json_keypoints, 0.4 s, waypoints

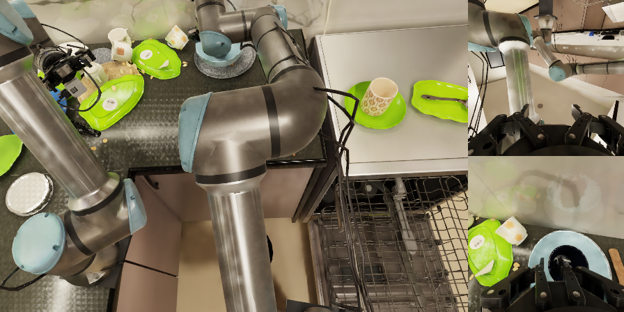R 757 242 77, 31 25 -92, 51 -86 -6, 30. L 336 374 324, -38 -82 43, 91 -43 0, 88. Camera 38 -145 794, 40 20 -89, 32 -95 -7
{"right": {"points": [719.6, 212.4, 186.7, 744.3, 263.7, 78.1, 770.2, 220.6, 75.3]}, "left": {"points": [381.9, 471.9, 272.9, 384.6, 350.7, 323.8, 287.2, 396.4, 324.1]}}

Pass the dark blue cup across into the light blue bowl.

{"right": {"points": [703.1, 197.0, 243.7, 723.9, 254.8, 135.5, 757.6, 198.5, 131.9]}, "left": {"points": [381.8, 471.9, 272.9, 384.6, 350.7, 323.9, 287.2, 396.4, 324.2]}}
